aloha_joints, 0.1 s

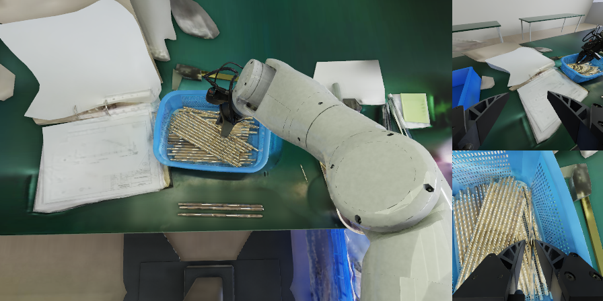R joints -10 -75 -44 -47 74 15 34, 539 -79 28, 14 35 -93, 95 -31 3, 18. L joints 103 -72 -141 -114 15 36 -82, 365 412 229, 76 -31 -57, -39 -92 -4, 80. Camera 242 -78 769, 26 -1 -96, -2 -100 0
[1.801, -1.264, -2.455, -1.982, 0.258, 0.622, -1.428, 1.00, -0.176, -1.317, -0.767, -0.819, 1.285, 0.260, 0.586, 0.23]

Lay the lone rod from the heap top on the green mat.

[1.801, -1.264, -2.455, -1.982, 0.258, 0.622, -1.428, 1.00, -0.189, -1.324, -0.769, -0.802, 1.284, 0.254, 0.588, 0.23]
